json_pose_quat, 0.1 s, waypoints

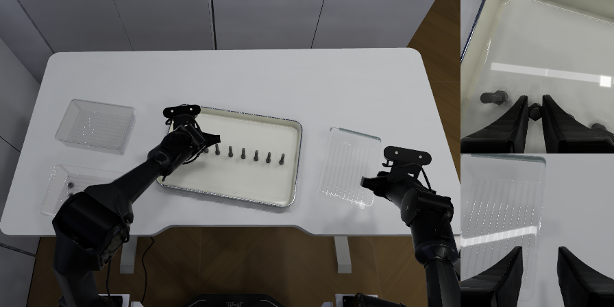R 279 -356 121, 56 -12 -82, -21 -98 0, 29. L 420 108 46, 46 8 -88, 13 -99 -2, 12. Camera -14 -14 869, 44 2 -90, 1 -100 -2
{"right": {"position": [0.279, -0.356, 0.121], "rotation": [0.031, 0.949, -0.099, 0.297], "gripper": 0.029}, "left": {"position": [0.420, 0.108, 0.046], "rotation": [0.026, -0.969, -0.063, -0.239], "gripper": 0.012}}

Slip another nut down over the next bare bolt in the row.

{"right": {"rotation": [0.036, 0.950, -0.095, 0.296], "gripper": 0.030}, "left": {"position": [0.420, 0.108, 0.034], "rotation": [0.028, -0.970, -0.067, -0.230], "gripper": 0.000}}
